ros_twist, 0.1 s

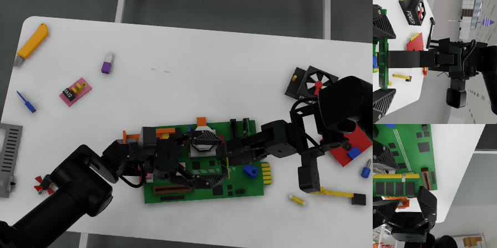R 388 -28 127, -22 79 -58, 2 59 80, 49. L 381 -22 136, 14 -98 -15, -98 -17 14, 80. Camera 128 38 1158, 31 3 -95, 10 -99 0

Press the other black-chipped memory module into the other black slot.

right_twist: {linear: {x: 0.013, y: -0.014, z: 0.010}, angular: {x: 0.01, y: -0.02, z: -0.03}}
right_gripper: {position: 0.050}
left_twist: {linear: {x: 0.000, y: 0.000, z: 0.000}, angular: {x: 0.00, y: 0.00, z: 0.00}}
left_gripper: {position: 0.068}
